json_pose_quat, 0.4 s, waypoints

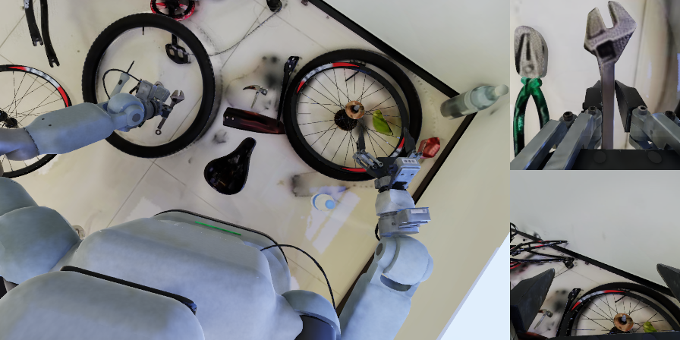R 417 -328 522, 93 25 -28, 26 -97 0, 101. L 406 315 77, 30 -8 -95, -24 -97 0, 15. Camera 209 -73 1204, 5 1 -100, 27 -96 1
{"right": {"position": [0.417, -0.328, 0.522], "rotation": [0.078, -0.794, -0.103, -0.593], "gripper": 0.101}, "left": {"position": [0.406, 0.315, 0.077], "rotation": [0.021, 0.980, -0.117, 0.157], "gripper": 0.015}}

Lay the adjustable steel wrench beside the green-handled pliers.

{"left": {"position": [0.411, 0.329, 0.053], "rotation": [0.019, 0.981, -0.117, 0.154], "gripper": 0.000}}
